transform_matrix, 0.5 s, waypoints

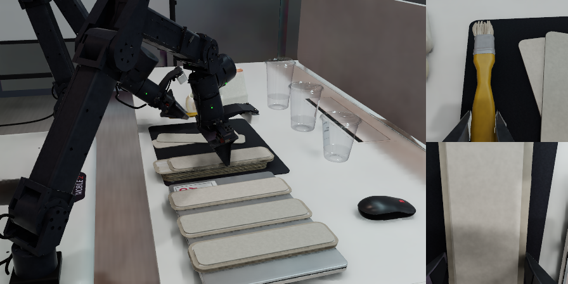R 356 6 38, 24 2 -97, 9 -100 1, 69. L 313 272 41, 80 -1 -60, -2 -100 -1, 22. Camera 143 -899 475, 19 90 -40, 98 -21 0
right matrix: 0.966 0.092 0.241 0.356 0.091 -0.996 0.016 0.006 0.242 0.007 -0.970 0.038; gripper: 0.069
left matrix: 0.596 -0.015 0.803 0.313 -0.019 -1.000 -0.005 0.272 0.803 -0.012 -0.596 0.041; gripper: 0.022

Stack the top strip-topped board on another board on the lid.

right matrix: 0.966 0.092 0.241 0.357 0.091 -0.996 0.016 -0.002 0.242 0.007 -0.970 0.076; gripper: 0.063
left matrix: 0.588 -0.019 0.809 0.315 -0.017 -1.000 -0.012 0.270 0.809 -0.007 -0.588 0.043; gripper: 0.000
